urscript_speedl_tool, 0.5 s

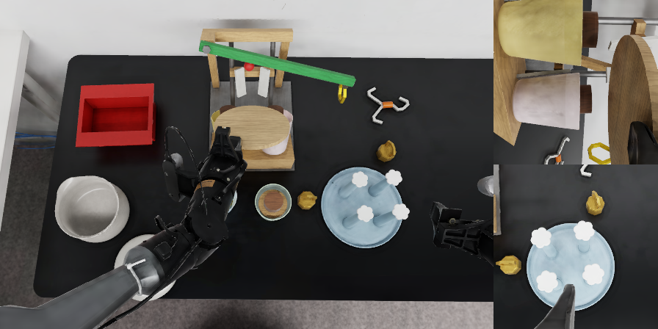R 316 532 84, 6 84 54, 99 0 -11, 85. L -21 626 224, 20 56 80, -1 -82 57, 7. Camera 859, 0 96 28, 100 0 0

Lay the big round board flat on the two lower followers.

speedl(in_tool([0.000, 0.000, 0.000, 0.00, 0.00, 0.00]), a=5) # right
rq_move(38) # right
speedl(in_tool([0.010, -0.023, 0.058, 0.00, 0.00, 0.01]), a=5) # left
rq_move(255) # left
